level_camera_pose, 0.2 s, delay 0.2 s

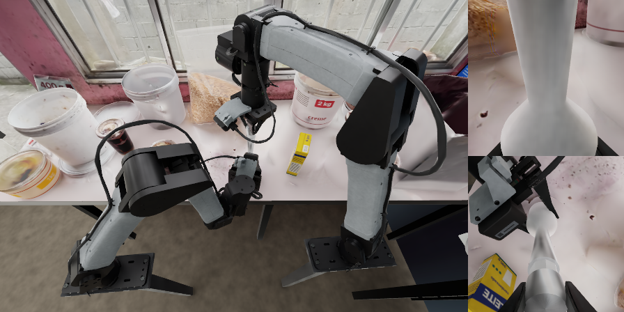R 35 381 387, -1 100 1, -61 -2 79, 27. L 37 547 388, 26 15 95, 96 1 -27, 47. Camera 584, -3 80 60, 100 3 0
R509595347499600501439498579027 L509637347526515595596501473047

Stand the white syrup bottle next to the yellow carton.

R509599347501600500439501579000 L509637347526515595596501473002
